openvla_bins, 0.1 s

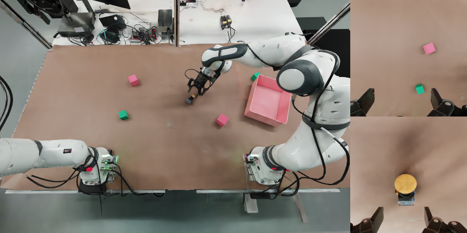R 125 -159 983, -44 72 54, 74 63 -24, 65. L -469 -385 553, -1 30 96, 100 -7 3, 85. Camera 935, -1 -35 -94

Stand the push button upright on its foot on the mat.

126 132 131 127 128 129 197 128 128 128 128 128 128 254
